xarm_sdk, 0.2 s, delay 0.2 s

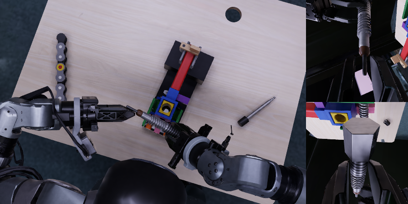R 192 -1 305, 30 59 -75, -95 22 -21, 20. L 197 90 333, 36 -90 -23, 26 33 -91, 16. Camera 112 11 1082, 16 5 -99, 32 -95 0
right.set_servo_cartesian([192.4, -1.2, 304.8, -164.7, 38.6, -93.2])
right.set_gripper_position(210)
left.set_servo_cartesian([197.2, 90.1, 333.3, -104.3, 20.5, -163.4])
left.set_gripper_position(166)

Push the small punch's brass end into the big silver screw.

right.set_servo_cartesian([192.3, -1.0, 304.9, -164.7, 38.6, -93.2])
right.set_gripper_position(0)
left.set_servo_cartesian([200.5, 92.5, 333.3, -104.3, 20.7, -162.0])
left.set_gripper_position(172)
